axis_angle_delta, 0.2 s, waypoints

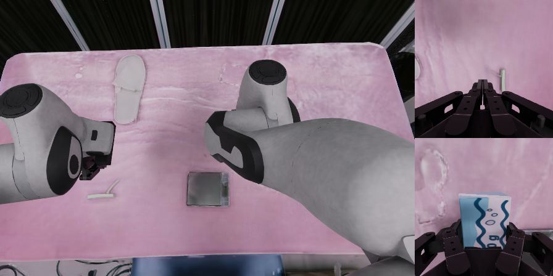R 520 -94 85, -2 2 -100, -100 -4 2, 55. L 410 284 160, -1 0 -100, -100 -4 1, 1. Camera 216 -15 858, 37 4 -93, 5 -100 -2

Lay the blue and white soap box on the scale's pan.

right position: -6.4 5.1 0.9; rotation: -0.79 -0.61 -0.01 1.8; gripper: 1.6
left position: 0.0 0.0 0.0; rotation: -0.12 0.99 -0.09 0.1; gripper: 0.1
